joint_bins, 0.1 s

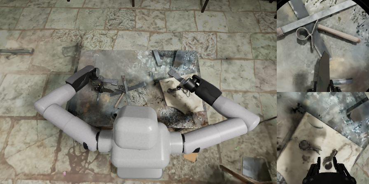R joints 114 70 -127 -115 79 57 -8, 443 -295 126, 43 -3 -90, 64 -69 33, 33. L joints -104 59 125 -94 -17 23 -66, 417 318 69, 0 1 -100, -99 11 0, 36. Camera -44 -2 1134, 38 2 -92, 3 -100 -1

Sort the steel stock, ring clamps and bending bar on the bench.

128 128 128 128 128 128 128 121 130 134 125 128 117 151 134 73
